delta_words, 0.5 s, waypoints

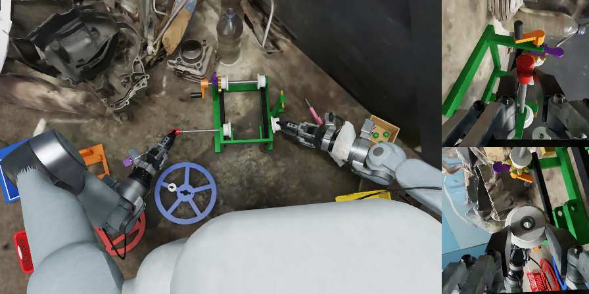R 173 988 282, -87 29 39, 24 96 -17, 35. L -145 1055 274, 50 21 84, -2 -97 26, 16. Camera 1194, 0 98 22, 100 0 0

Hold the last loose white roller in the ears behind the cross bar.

R left 6 down 31 away 47 tipnear 4 cw 4 tipleft 12 close 35 L left 1 tipaway 0 close 16
